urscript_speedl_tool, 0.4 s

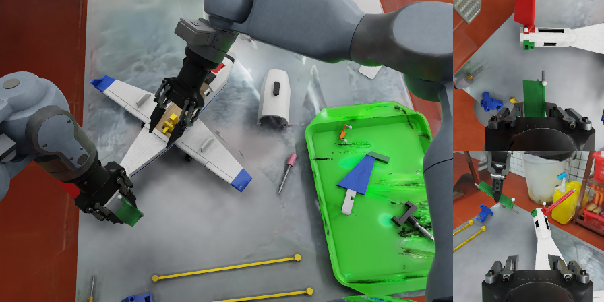R -133 762 373, -48 66 -58, -74 5 67, 48. L -180 736 205, 22 96 -16, 60 0 80, 34. Camera 900, 0 91 41, 100 0 0

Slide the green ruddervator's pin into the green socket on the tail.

speedl(in_tool([0.016, 0.051, 0.138, 0.07, -0.15, -0.20]), a=5) # right
rq_move(127) # right
speedl(in_tool([0.053, -0.030, 0.019, 0.04, 0.03, -0.05]), a=5) # left
rq_move(255) # left
